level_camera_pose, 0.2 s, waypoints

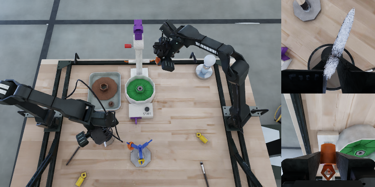R 89 881 592, -47 88 -3, 5 0 -100, 28. L -175 915 208, 27 94 -22, -83 11 -54, 11. Camera 1020, -1 91 42, 100 1 0
R522720398453588497505500400028 L456729302527594478417511446011

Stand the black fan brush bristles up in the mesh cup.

R522720398453588497505500400000 L456730302527594478416511446000
